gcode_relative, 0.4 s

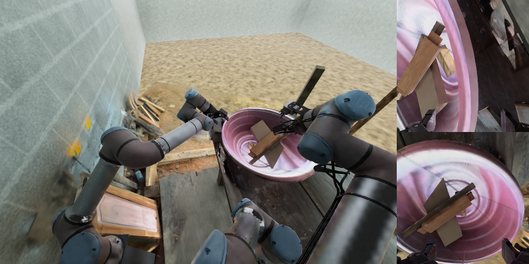R 373 -447 433, 50 -1 -87, 1 100 -1, 88. L 684 -243 209, -3 -70 -71, 33 67 -67, 88. Camera -57 -57 926, 67 -1 -74, -3 -100 -1

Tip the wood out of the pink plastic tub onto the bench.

T1 G91 G1 X25.2 Y-22.1 Z13.7 A1.4 B1.3 C2.6 S87.6
T2 G91 G1 X-0.6 Y-0.3 Z-1.3 A0.2 B0.1 C0.1 S87.6
